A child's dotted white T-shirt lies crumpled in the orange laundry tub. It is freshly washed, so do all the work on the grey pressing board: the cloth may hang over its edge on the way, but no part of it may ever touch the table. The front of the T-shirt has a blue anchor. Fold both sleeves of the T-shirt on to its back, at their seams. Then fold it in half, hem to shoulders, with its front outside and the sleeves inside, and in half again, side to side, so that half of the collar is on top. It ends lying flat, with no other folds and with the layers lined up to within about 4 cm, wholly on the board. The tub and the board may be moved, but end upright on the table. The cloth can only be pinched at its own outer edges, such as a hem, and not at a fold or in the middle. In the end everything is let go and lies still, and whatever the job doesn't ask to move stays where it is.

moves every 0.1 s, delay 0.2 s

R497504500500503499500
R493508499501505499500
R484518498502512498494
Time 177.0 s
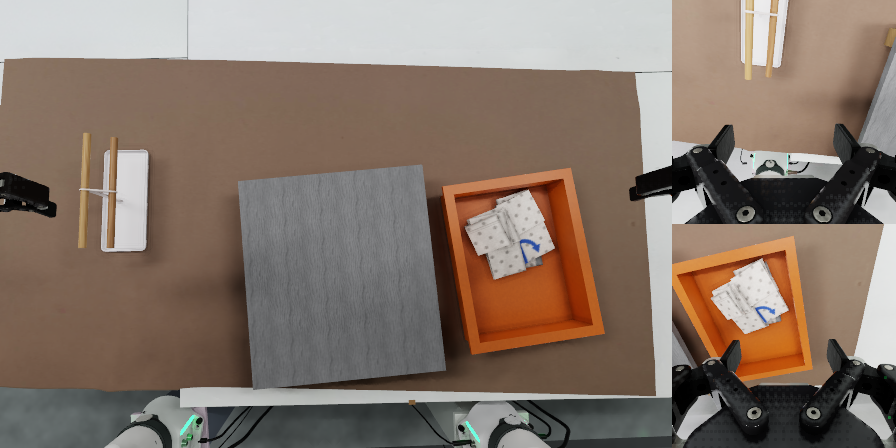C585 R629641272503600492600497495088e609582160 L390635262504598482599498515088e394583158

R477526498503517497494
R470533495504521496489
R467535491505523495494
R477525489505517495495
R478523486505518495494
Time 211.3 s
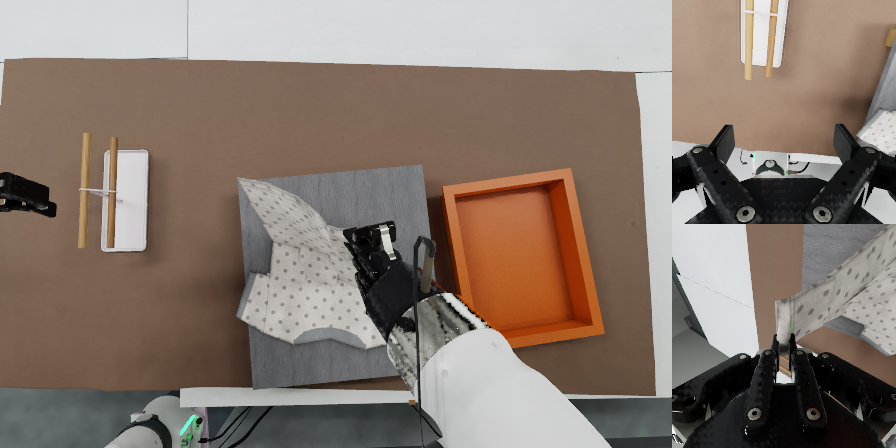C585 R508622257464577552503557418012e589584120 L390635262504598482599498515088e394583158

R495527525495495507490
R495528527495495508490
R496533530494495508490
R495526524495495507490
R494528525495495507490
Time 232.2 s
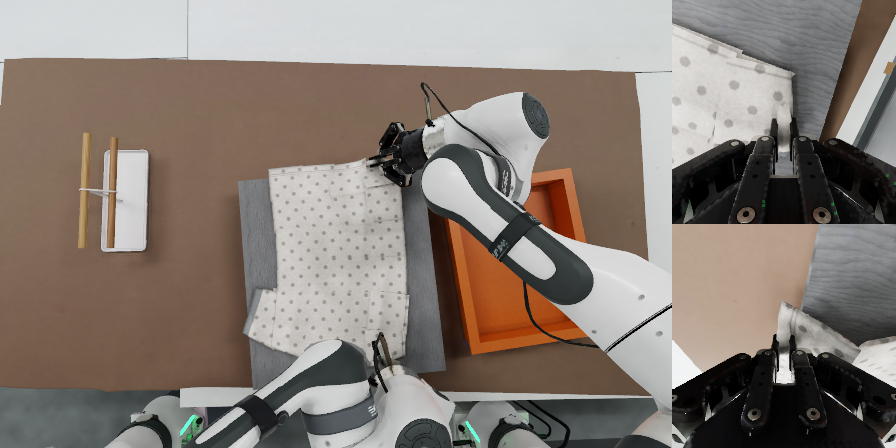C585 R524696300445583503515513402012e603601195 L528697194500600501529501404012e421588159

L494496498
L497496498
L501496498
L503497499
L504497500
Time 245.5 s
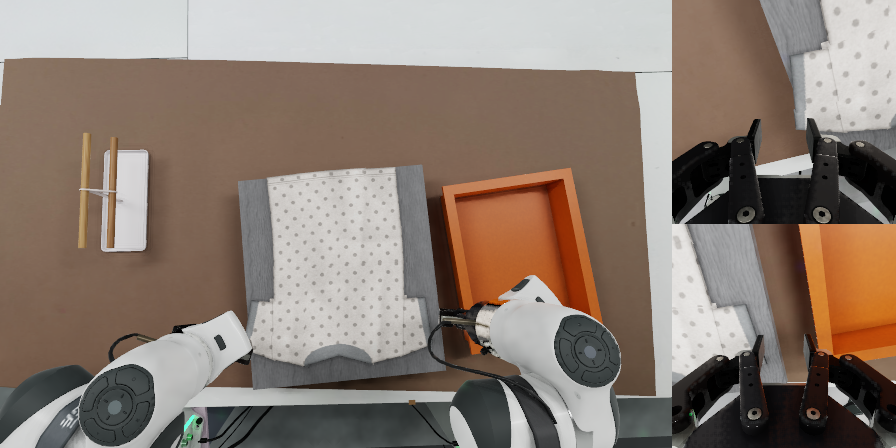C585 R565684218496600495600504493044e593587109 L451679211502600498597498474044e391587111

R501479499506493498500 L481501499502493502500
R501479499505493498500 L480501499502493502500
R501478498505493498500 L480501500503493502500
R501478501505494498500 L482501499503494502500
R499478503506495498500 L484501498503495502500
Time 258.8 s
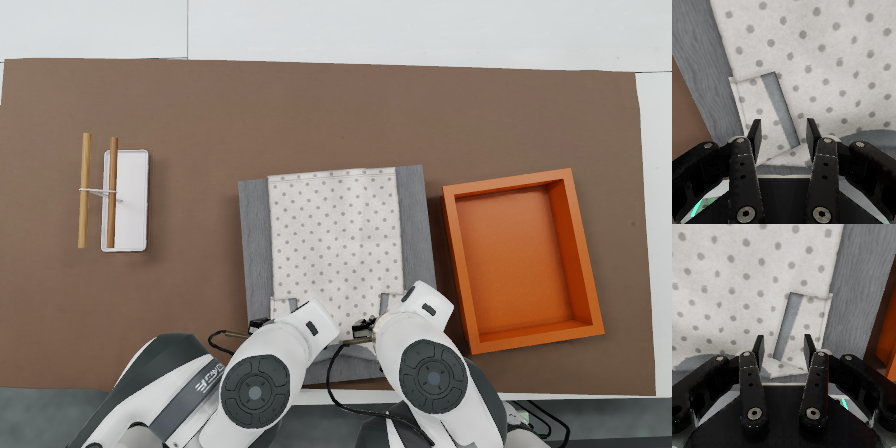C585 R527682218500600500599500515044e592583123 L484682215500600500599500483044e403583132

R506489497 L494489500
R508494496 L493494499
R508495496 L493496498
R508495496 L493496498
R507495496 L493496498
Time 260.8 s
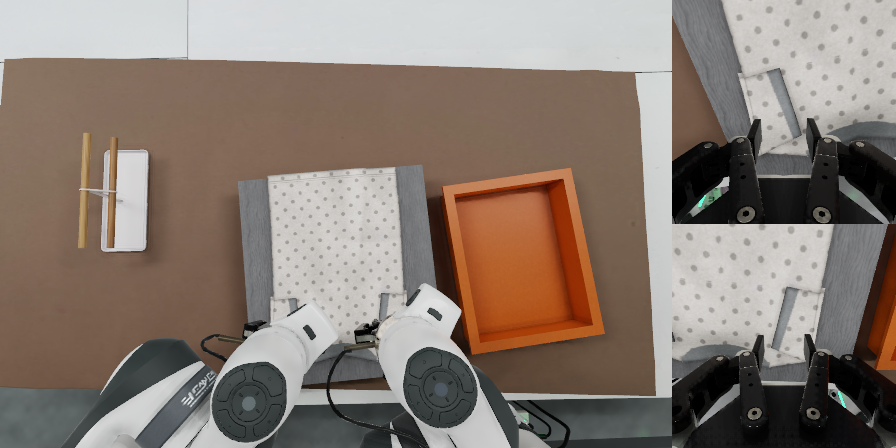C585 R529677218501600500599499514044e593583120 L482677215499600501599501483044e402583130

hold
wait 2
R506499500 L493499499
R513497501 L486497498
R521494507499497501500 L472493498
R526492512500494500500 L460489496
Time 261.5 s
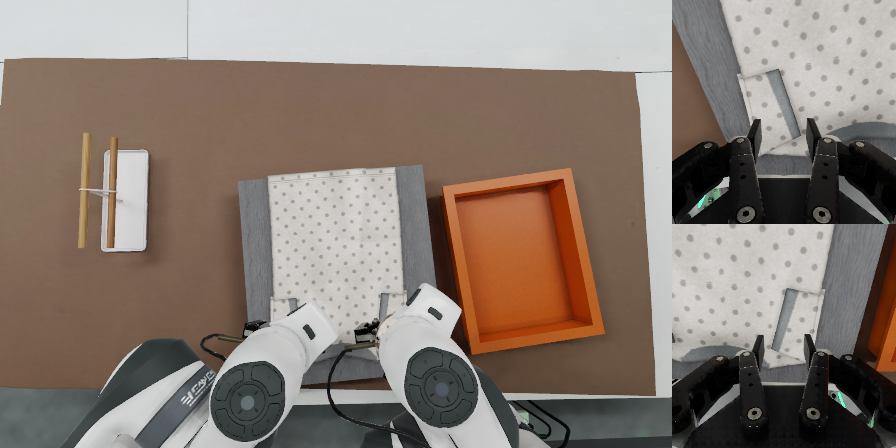C585 R529677218500600500599500515044e593583120 L482677215500600500599500483044e402583128

R515493522500487500500 L457487494
R504495530500482499500 L457487491
R491499538500478498500 L463488490
R482502546500476498500 L467490490
R482504540498481498500 L476493491
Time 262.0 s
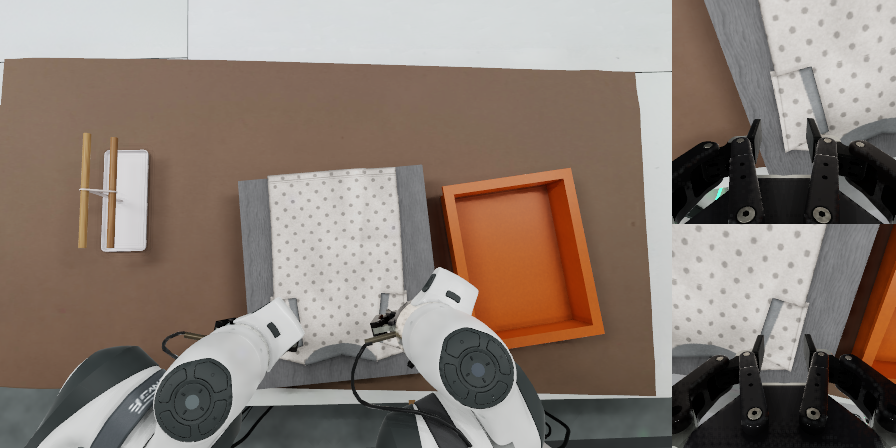C585 R534675225499600501595501531044e594583124 L469674216501600501599499483044e398584121

R479505543497481498500 L477494491
R478505546498479498500 L477494492
R482503540499483498500 L481495492
R480503542499482499500 L478493492
R479504545499480499500 L476492492
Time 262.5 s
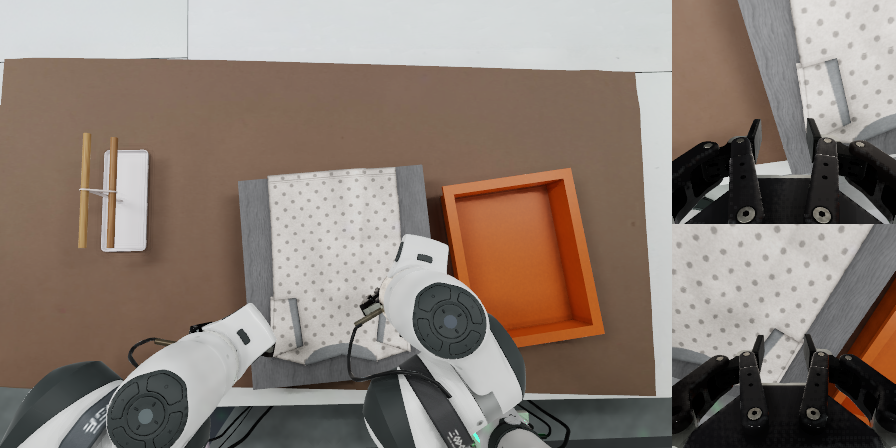C585 R528676237499600501584500554044e594581139 L461672215501600502599499483044e395586115

R483502539499483499500 L479493493
R480503542499482499500 L477493493
R479504546499480498500 L474493493
R483503538499483498500 L478494493
R481504541498482499500 L475493494
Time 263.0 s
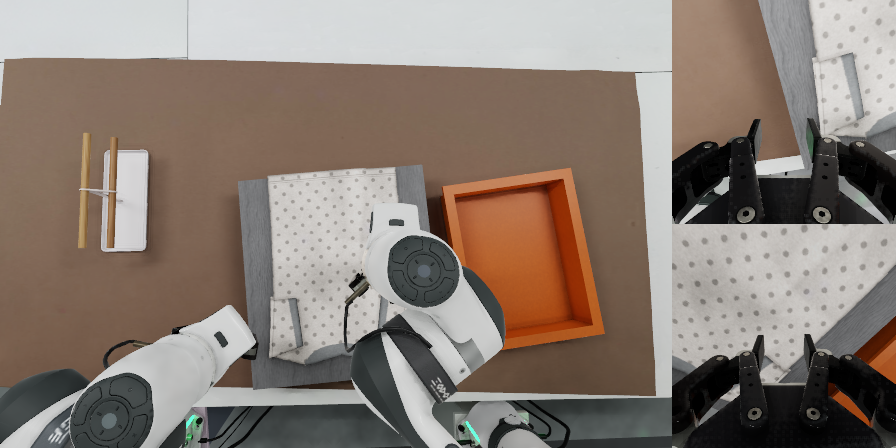C585 R522677249499600501569500572044e593582155 L455670214502600501599498483044e393588111

R480505543497480498500 L473492494
R484503536498484498500 L477493494
R481504539497482498500 L474492494499500503500
R480505542498480498500 L471492494499500503500
R484503535498484498500 L475493495500500504500
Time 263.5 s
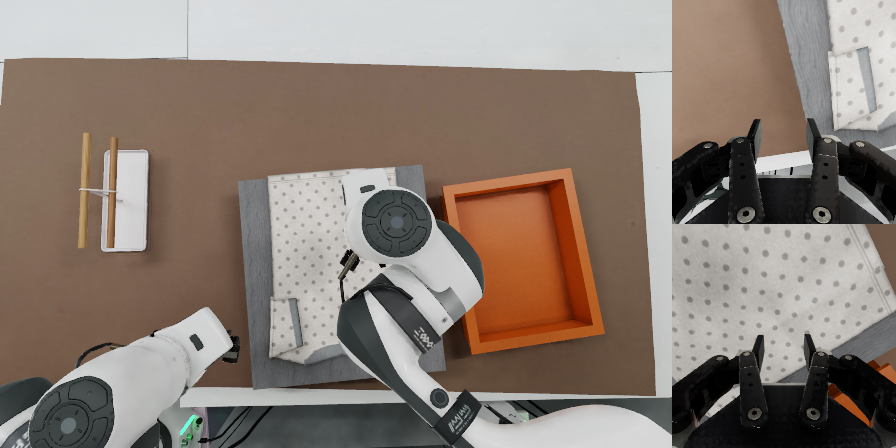C585 R515678261498600501551500586044e592587170 L449669213503600500599497484044e391589107

R482504539498483498500 L472493496500500504500
R482505543498481498500 L469493496500500504500
R486504537498484498500 L473493496500500504500
R484506541498483498500 L470493496500500504500
R483507546498481498500 L469492495500500504500
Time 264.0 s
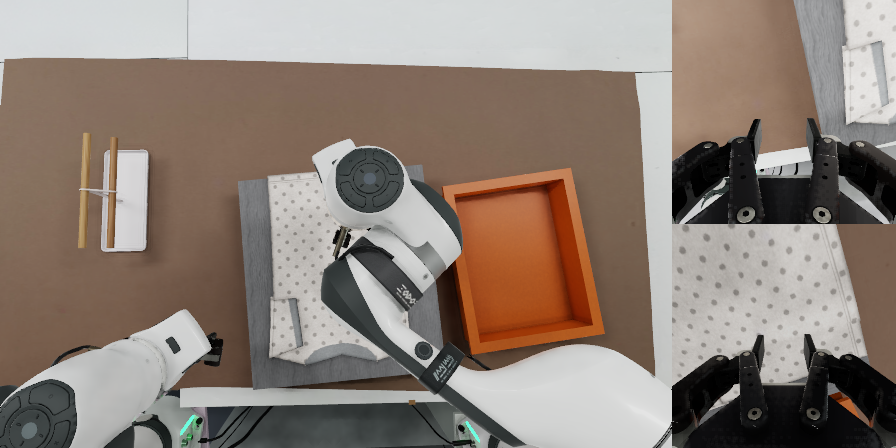C585 R509678272499600501528499596044e589594183 L442667213504600500599496484044e390591104

R487506539498485498500 L473493495500500505500
R486509542498485498500 L471493495500500505500
R488512543499485498500 L471493495500500505500
R491511539499487498500 L474494496500500504500
R493517533499490498500 L477494496500500504500
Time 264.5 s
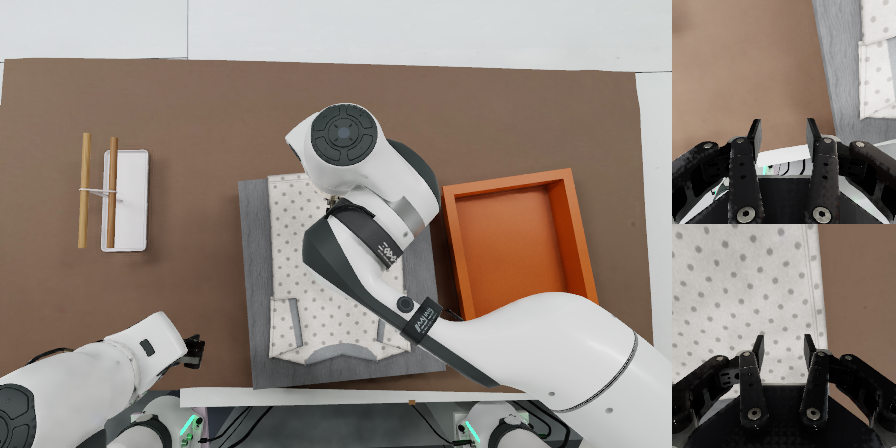C585 R502679283498600501505500600044e585604194 L435665212503600500599497483044e389593101

R497521527499493498500 L480495496500500504500
R500523523499495497500 L482496496500500504500
R503521520499497497500 L483496496500500505500
R505517517499499497500 L485496496500500505500
R507515514500500497500 L486497496500500505500
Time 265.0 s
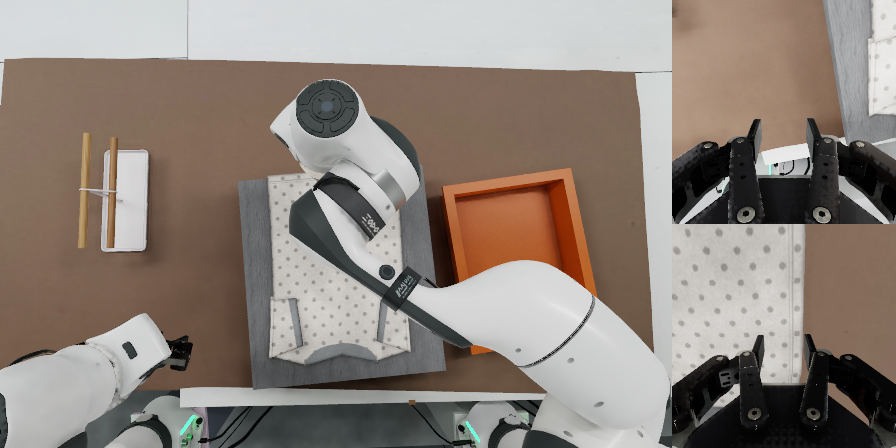C585 R498684290498600500492500600044e580613200 L432665212504600500598496483044e388594099

R509514512500501497500 L487497497500500504500
R509515511500501496500 L487497497500500504500
R509516511500501497500 L488497497500500504500
R509517511500502497500 L488497497500500504500
R509515511500502497500 L491497497500499504500
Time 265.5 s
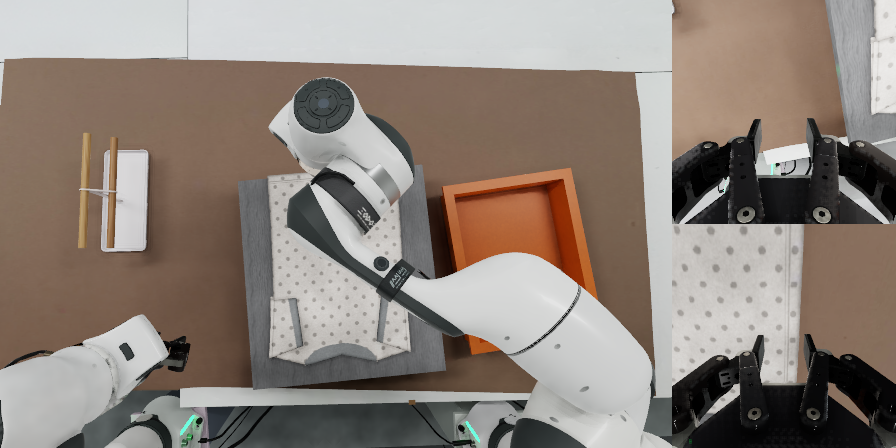C585 R497687291498600499490501600044e579615202 L431664212503600500598497483044e388594098

R508512511501502497500 L494497498
R508510511501502497500 L497498499
R507508511501502498500
R507508511501502498500
R508508511501502498500
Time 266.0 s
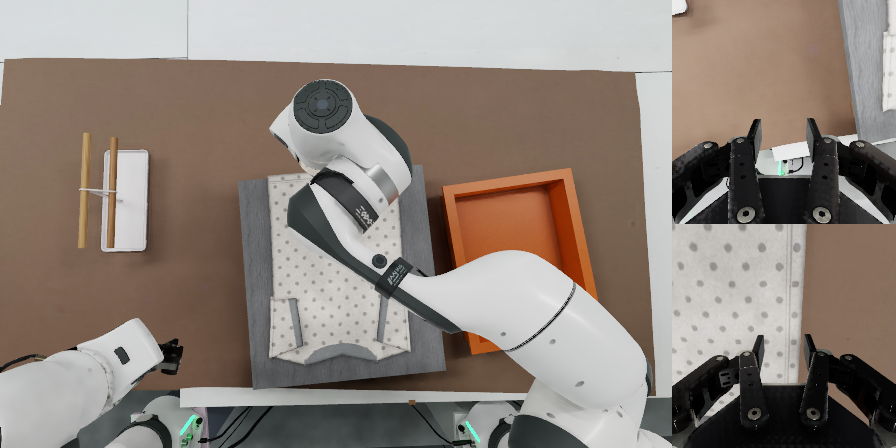C585 R497689291498600498490502600044e579616203 L428664211500600500598500482044e388595098

R506507510
R504505507
R502503504
hold
R500498498
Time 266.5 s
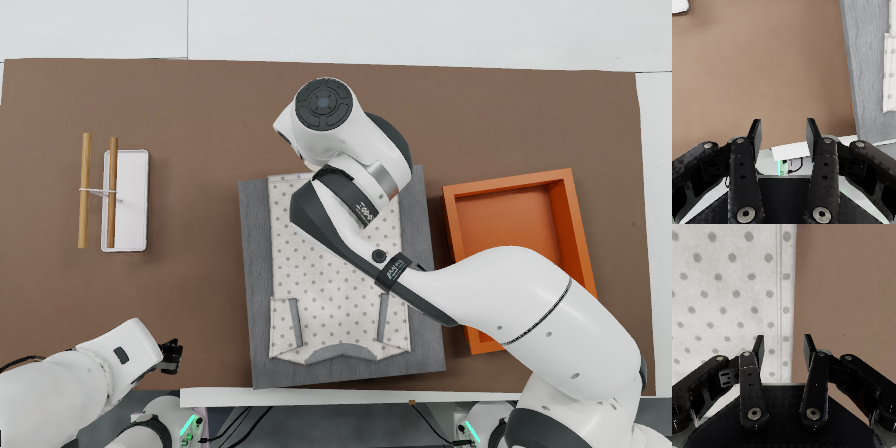C585 R499691294500600500491500600044e579618204 L428664211500600500599500484044e388595097

R500497497
R500498496
R500498496
R500499497
R501499498
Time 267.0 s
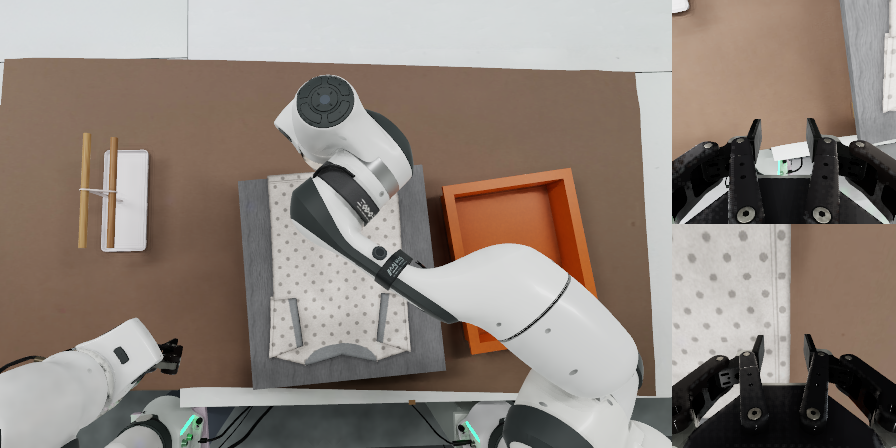C585 R499691294500600499492501600044e578618204 L428664211500600500599500484044e388595097

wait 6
R501505499
R501510499
R501514499
R501516500
R501516502
R500516504
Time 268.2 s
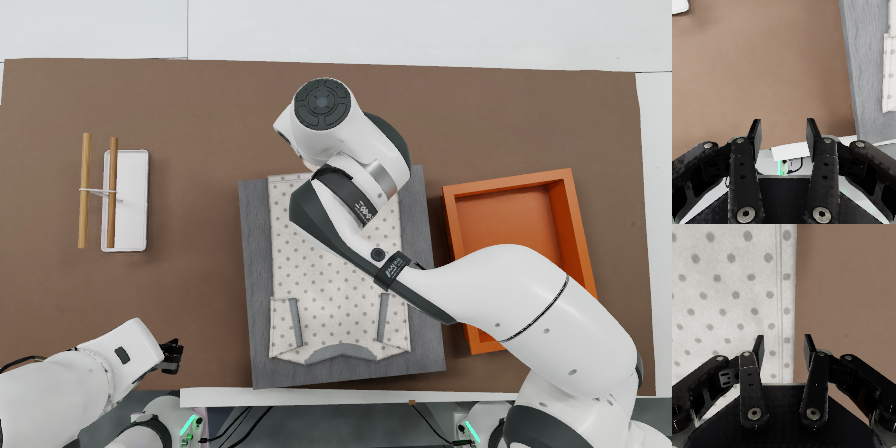C585 R499693292501600498492502600044e578618204 L428664211500600500599500484044e388595098

R499517504
R499517505
R498515505
R498512505
R498509505
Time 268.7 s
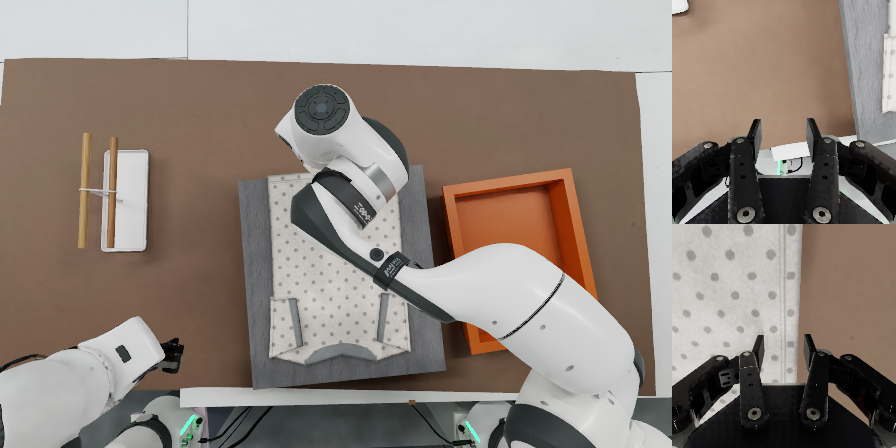C585 R500696292501600498492502600044e579618204 L428664211500600500599500484044e388594098

R498508505502500501460
R498507505502500501460
R498507505502500501460
R499506504501500501475
R500505502500500501489
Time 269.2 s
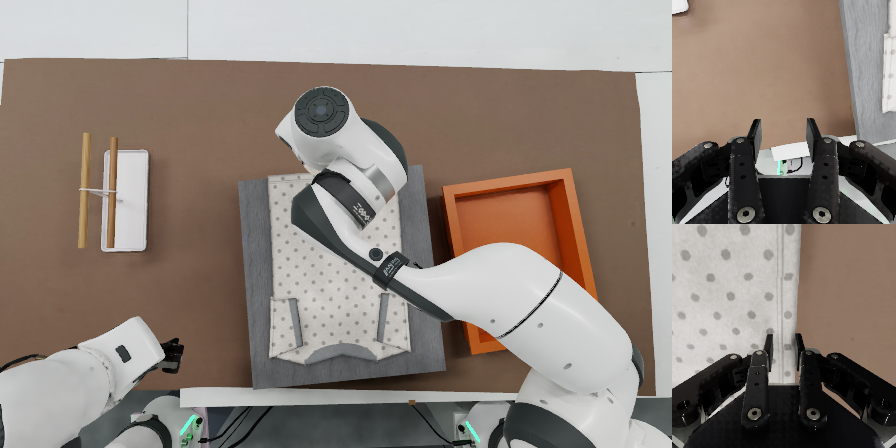C585 R499697293501600499492501600012e579619204 L428664211500600500599500484044e388594098

R500505500500500500489
R500505500499500500489
R500505498
R500504498
R500504498
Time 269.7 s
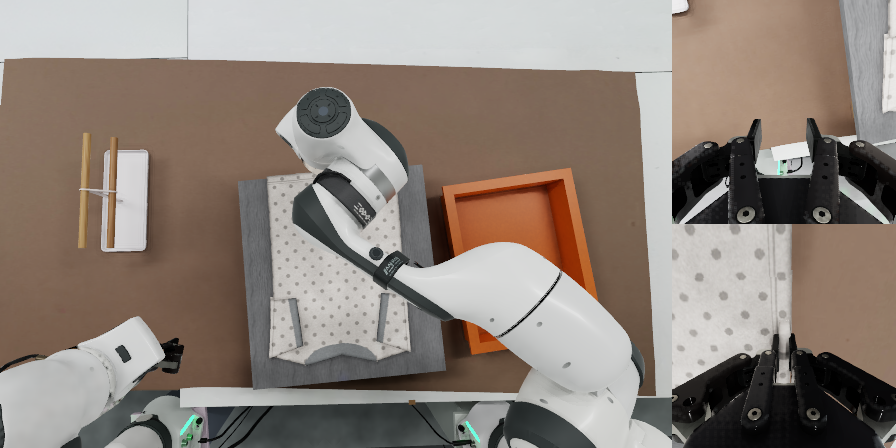C585 R499697294500600500492500600012e579618204 L428664211500600500599500484044e388594098

R500504498
R500504498
R500504498
R500504498
R500504498
R500504498
R500504498
R500504498
R500504498
R500497496
R501489495
R501469490
R501450486
R502429479499501500490
R501416472
R500433474
R501436468500501501490
R502438463500501501490
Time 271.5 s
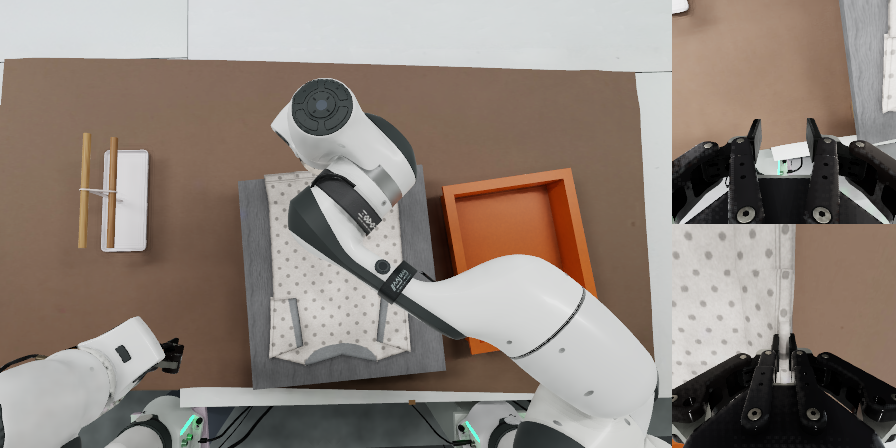C585 R500679290501600502492498600012e580612200 L428664211500600500599500484044e388594098

R504438452502501501490
R507435443503501501490
R511438433506501500490
R512455446505501500490
R513461444507501500490
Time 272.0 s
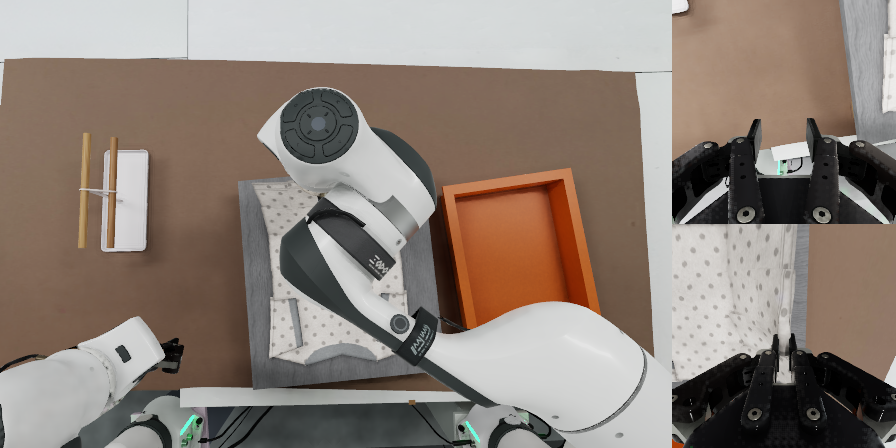C585 R498659278499600507493493600011e583600188 L428664211500600500599500484044e388594098

R512471446507501501490
R510475445507501501490
R511476443508501501490
R510480456506501500490
R510483456507501501490
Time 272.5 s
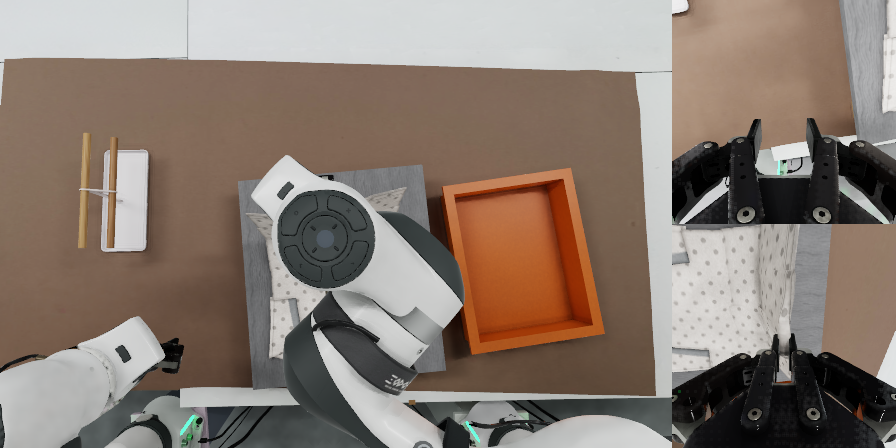C585 R500649261499599515493485599011e589588169 L428664211500600500599500484044e388594098

R509485455507501501490
R508486450508500502490
R508487459507500501490
R508488456509500501490
R507491453510500502490
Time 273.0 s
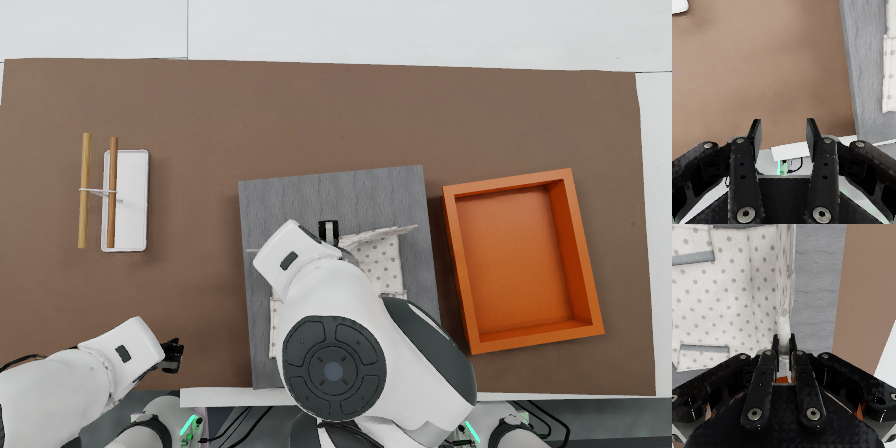C585 R502647247499597523494477597011e591582150 L428664211500600500599500484044e388594098

R505493447511500503490
R505493456509500502490
R507495455510500502490
R506498454511500502490
R505502450512500503490
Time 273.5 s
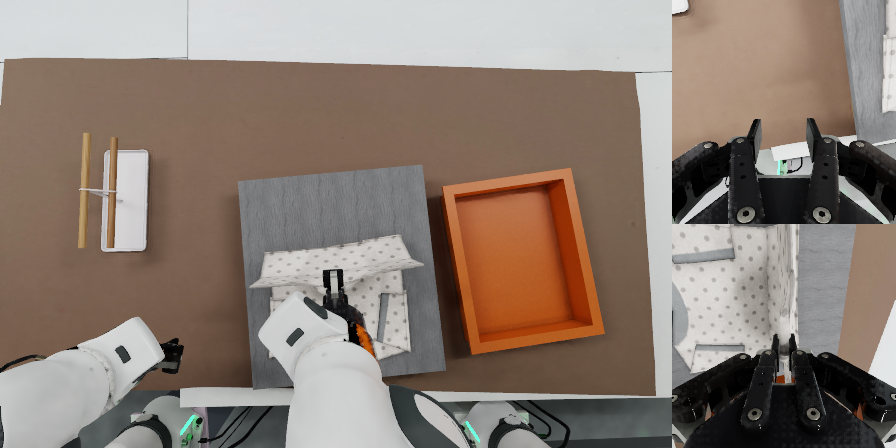C585 R503648234499594533493467594012e594582131 L428664211500600500599500484044e388595098

R504499459510500503490
R505502458511500503490
R504505458511500503490
R503511454512500503490
R502506462510500503490
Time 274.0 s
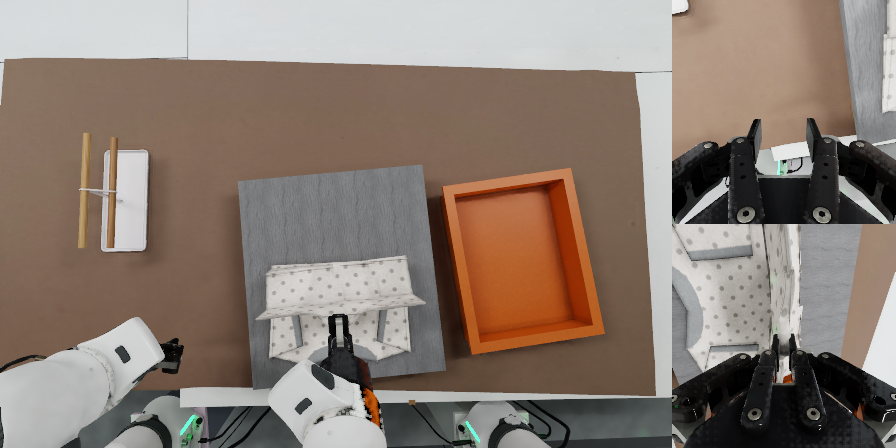C585 R505653221498590544494456590012e598584115 L428664211500600500599500484044e388595098

R503509464511500503490
R503511465511500503490
R502517462512500503490
R502510469510500503490
R502512471510500503490
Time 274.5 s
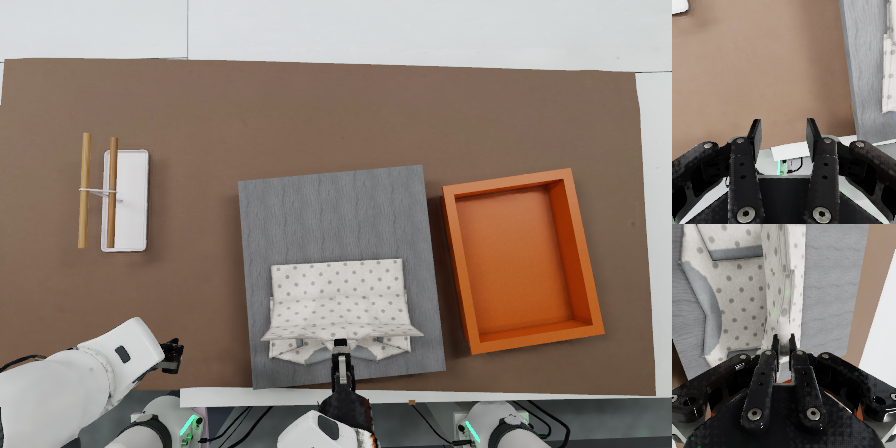C585 R506663209498585553494447584012e601589103 L428664211500600500599500484044e388595098

R502515473509499503490
R500521471509499503490
R499514476508499503490
R499516477507499502490
R499518477507500502490
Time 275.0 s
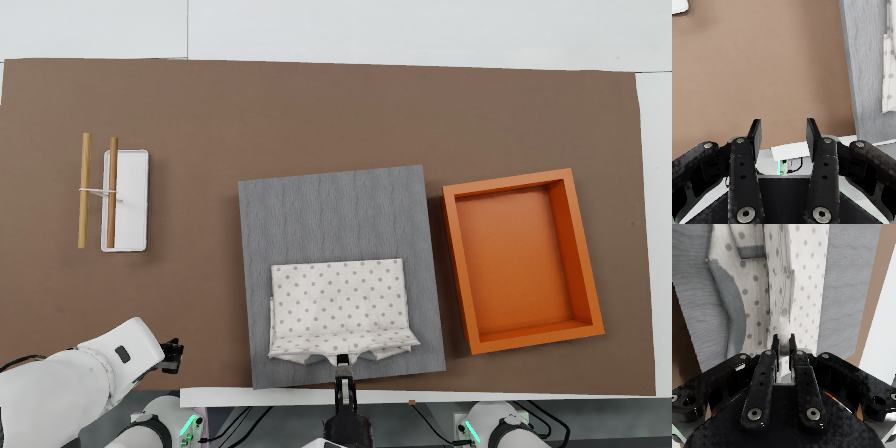C585 R507675200497580560495440580012e603593095 L428664211500600500599500484044e388595098

R497520477507500503490
R497518479507499503490
R497513483507499503490
R496502489506499502533
R495493493505500502533
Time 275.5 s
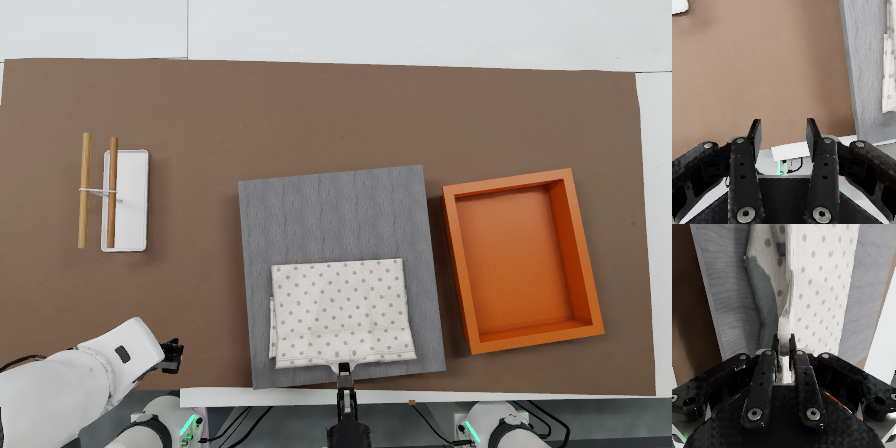C585 R508687194497577563495437577012e603596092 L428664211500600500599500484044e388595098

R493487496504500502533
R492485497503500503520
R492485497503500502507
R492485497503499502500
R492486497503499502500
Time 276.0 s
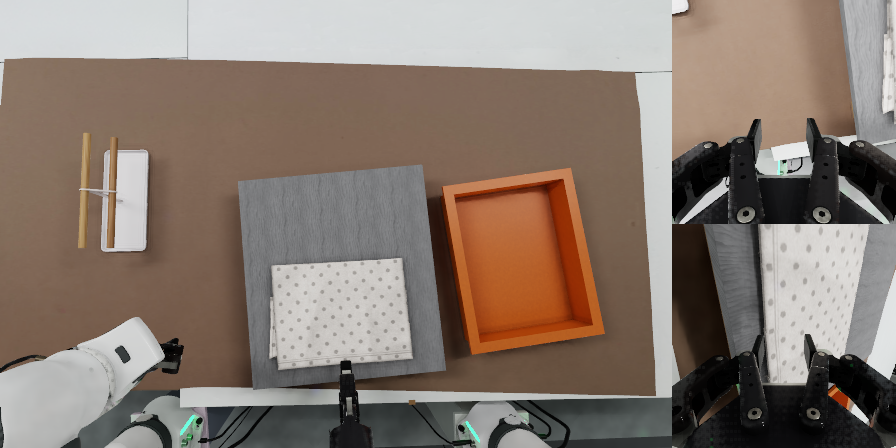C585 R509688193497576564495435576044e603598090 L428664211500600500599500484044e388595098

R494489497
R496494497
R499498498
hold
R501502499
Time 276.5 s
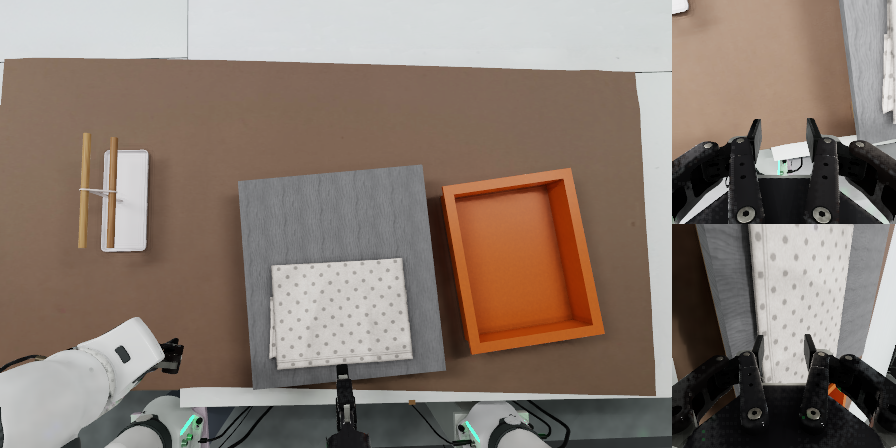C585 R507684192494574567497432574044e604600087 L428664211500600500599500484044e388595098

R502493494
R502485488
R502476482
R502470479
R503477484
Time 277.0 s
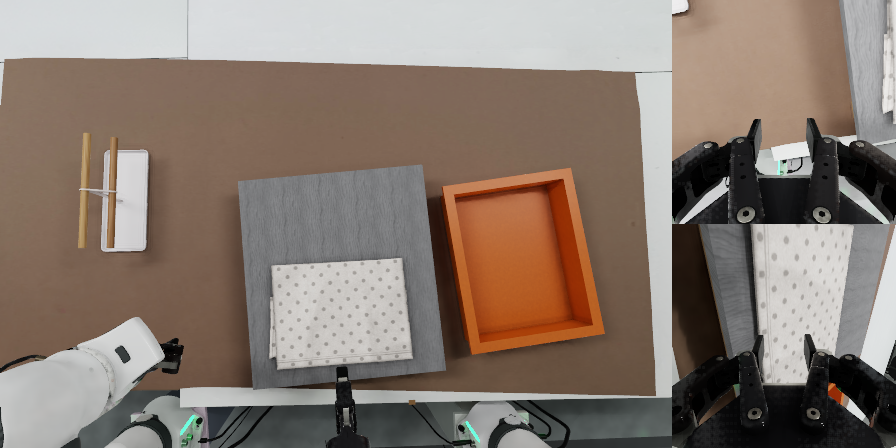C585 R507682190495574567495433574044e606600086 L428664211500600500599500484044e388595098

R504486490
R504494497
R504498501
R504500502
R504500502
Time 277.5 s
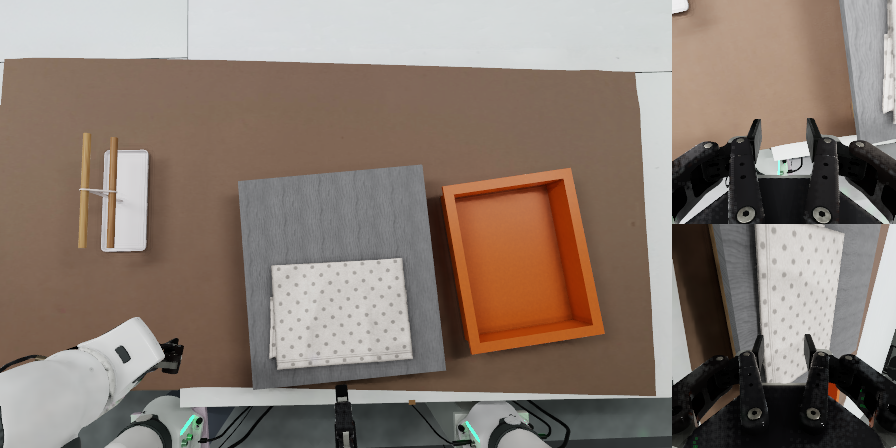C585 R506676186494574567495433574044e612602085 L428664211500600500599500484044e388595098

R503500502
R503500501
R502501500
R501502499
R501502499
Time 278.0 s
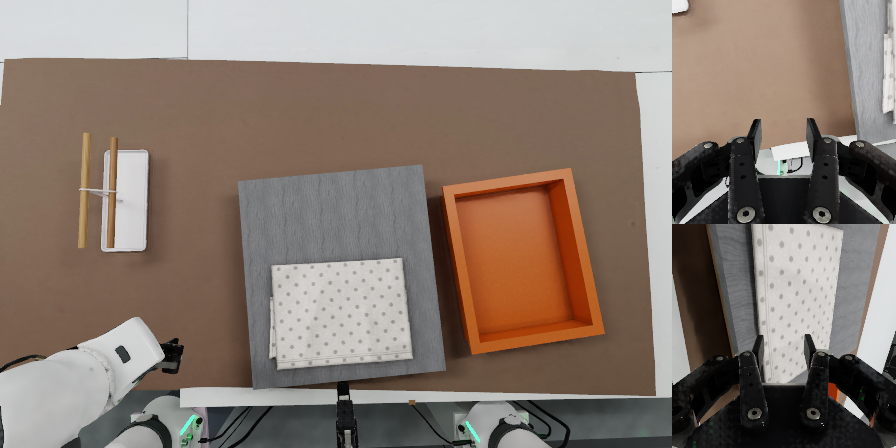C585 R507676187495574567496433574044e612602085 L428664211500600500599500484044e388595098

R501502499
hold
hold
hold
hold
